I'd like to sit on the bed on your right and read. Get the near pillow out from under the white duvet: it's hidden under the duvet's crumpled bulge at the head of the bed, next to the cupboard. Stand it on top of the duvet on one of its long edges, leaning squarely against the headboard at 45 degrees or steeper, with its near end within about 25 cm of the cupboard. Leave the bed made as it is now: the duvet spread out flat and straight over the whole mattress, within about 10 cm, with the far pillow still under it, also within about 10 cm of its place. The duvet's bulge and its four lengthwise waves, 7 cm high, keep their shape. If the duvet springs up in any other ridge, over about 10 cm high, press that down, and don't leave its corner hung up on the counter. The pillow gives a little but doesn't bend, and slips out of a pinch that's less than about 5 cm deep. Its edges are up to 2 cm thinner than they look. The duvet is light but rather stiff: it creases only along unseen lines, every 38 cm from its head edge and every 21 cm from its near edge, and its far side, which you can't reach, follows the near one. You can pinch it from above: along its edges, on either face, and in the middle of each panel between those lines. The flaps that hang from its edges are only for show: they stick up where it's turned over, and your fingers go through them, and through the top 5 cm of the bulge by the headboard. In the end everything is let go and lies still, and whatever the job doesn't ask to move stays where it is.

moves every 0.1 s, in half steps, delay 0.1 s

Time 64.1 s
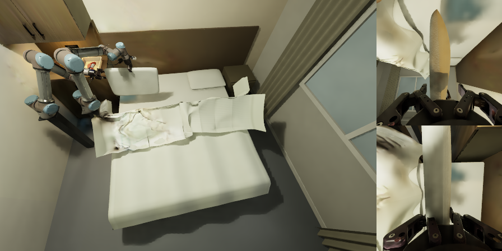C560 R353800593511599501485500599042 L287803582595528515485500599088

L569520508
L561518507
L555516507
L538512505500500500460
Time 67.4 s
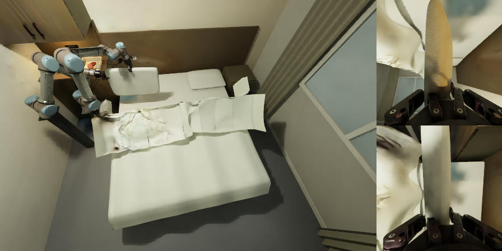C560 R354800593511599501485501599042 L297807583595528515485500599046

R437490492496500528490 L440432489497502526490
R417484489495500538490 L420408486495500537490
R393480484493500549490 L402384482494500547490
R375478480492500557490 L389366479493500553490
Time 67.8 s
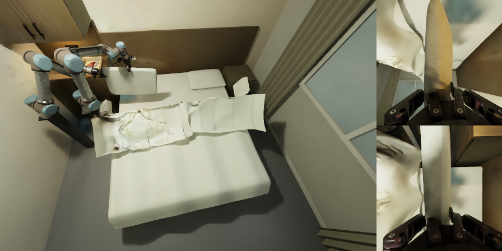C560 R347798593500600500485500599042 L290798583591540514485500599046

R358476476491500565490 L381350476491500560490
R344476473490500569490 L378340473491502565490
R334472471489500572490 L380332473490502569490
R326470471487500576490 L384326473489502572490
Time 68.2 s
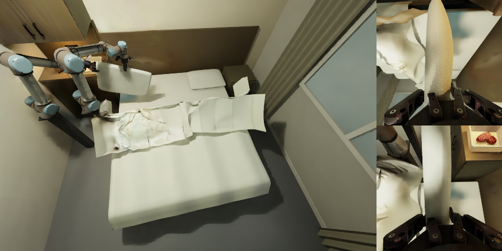C560 R332796591474596496485500599042 L277781581578561512484500599046

R322466469488500574490 L393324472488502574490
R320466469487500576490 L401326473488502574490
R327464471488500574490 L418336474489502572490
R331464473489500572490 L428348476490502569490
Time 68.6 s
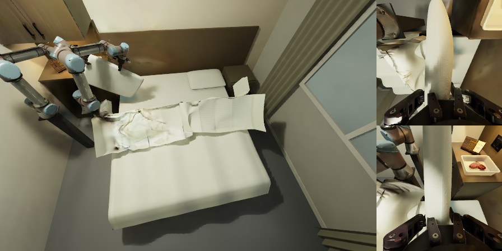C560 R313792587446584491485500599042 L264761580555583509484500599046

R345468476491502567490 L442366479491502565490
R359468478490502562490 L454382481491502559490
R381474482492502552490 L467406486492502550490
R399476485494502547490 L474422489492502544490
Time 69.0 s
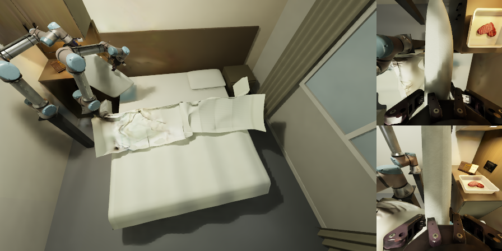C560 R297789585428568489485500599042 L258746578534594506485499599046

R429482489495500532540 L484448492495502530490
R453488494497500520540 L491468495495500519490
R474494497498500512540 L497484497498500510490
R485496499500500506540 L499494497
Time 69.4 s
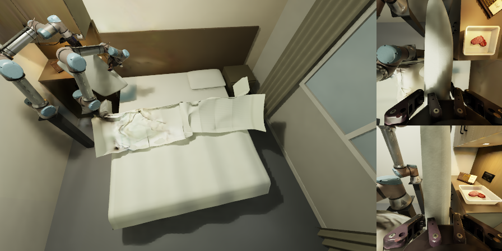C560 R287786583418556487485500599048 L255739577520598503486500599045

R492500497499500504539
R496502499499500502525 L500496500
R496502499499500502511
R498502499500500500505
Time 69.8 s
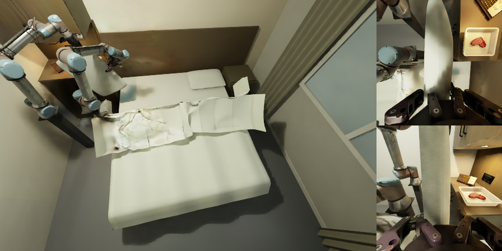C560 R286786583417555487485500599086 L255739577519598503485500599045

hold
hold
hold
hold
hold
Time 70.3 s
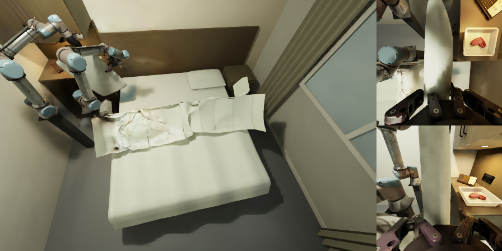C560 R286786583417555487485500599087 L255739577519598503485499599045

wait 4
R512492502
R522484504
R554464509
R583448513
R603434514 L488504498
R617426513 L474510495
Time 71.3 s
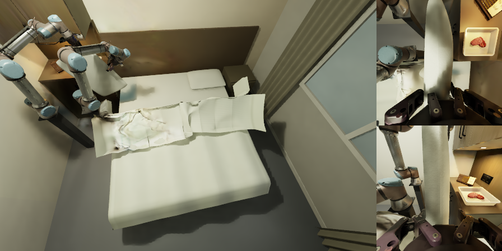C560 R291783584417555487485500599087 L255738577519598503485499599045

R617432500 L445522493
R611438487 L419532488
R604452466504502489500 L391542484
R596464448508502479500 L373550479
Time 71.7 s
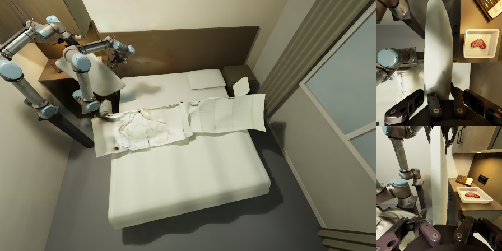C560 R306773584418555487485500599087 L248741576519598503485499599045

R602474414512504466500 L359556478
R610480385516504457500 L351558476
R625480356521506448500 L348560474
R635482334521506442500 L348562474
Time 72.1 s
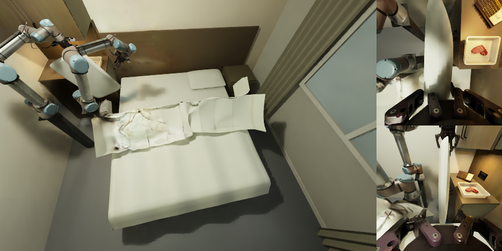C560 R317770576425565491486497599087 L233747573519598503485499599045

R642484320523506438500 L346562474
R646484310523506436500 L346562474
R642490303523506438500 L346562474
R638496297523506438500 L346562474
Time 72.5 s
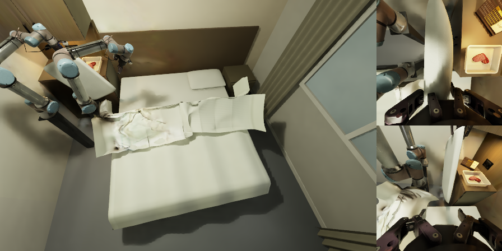C560 R334768555443582500487491599087 L214754570519598503485499599045

R629506292522506440500 L348562474
R620516286521506442500 L348562474
R607528281520506452488 L347562476
R598538278519506464488 L345562476
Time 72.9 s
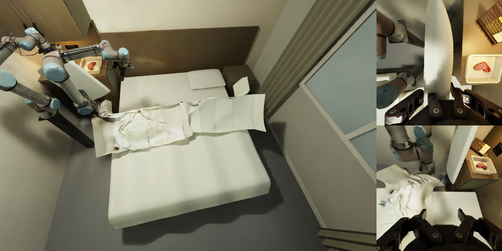C560 R350769531466593510486485598087 L196761567519598503485499599045

R582550274518506475488 L353558476
R572560273515504482490 L360556477
R559572273516504487500 L384546479
R550582274514504490500 L406538483
